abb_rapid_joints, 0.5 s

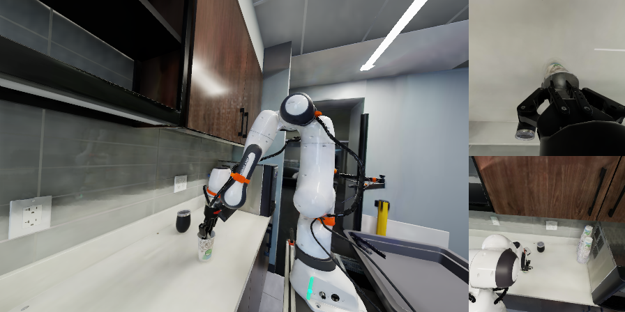R joints -19 3 22 -156 -12 168 14, 442 36 103, 16 -1 -99, 0 100 -1, 33. Camera 106 576 505, 38 -92 -1, -92 -38 8
MoveAbsJ [-19.5,2.7,22.3,-155.7,-12.0,168.0,13.6], vmax, fine, tool0;
g_MoveTo 33.3;

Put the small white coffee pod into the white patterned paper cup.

MoveAbsJ [-19.4,3.2,22.2,-155.8,-11.8,168.7,14.5], vmax, fine, tool0;
g_MoveTo 21.7;
